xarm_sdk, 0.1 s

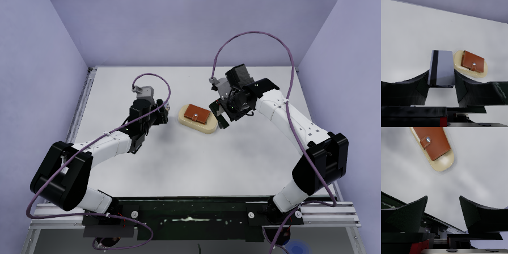R 329 -138 159, 34 26 -91, 61 -79 0, 85. L 394 141 111, 88 -22 -41, -12 -96 26, 55. Camera -111 11 849, 50 0 -86, 0 -100 0
right.set_servo_cartesian([328.8, -138.3, 158.7, 179.9, -25.2, 38.0])
right.set_gripper_position(840)
left.set_servo_cartesian([394.3, 140.9, 110.6, 148.0, -60.8, 21.4])
left.set_gripper_position(547)

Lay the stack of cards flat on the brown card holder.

right.set_gripper_position(850)
left.set_servo_cartesian([395.7, 141.0, 115.3, 147.1, -61.2, 22.2])
left.set_gripper_position(411)
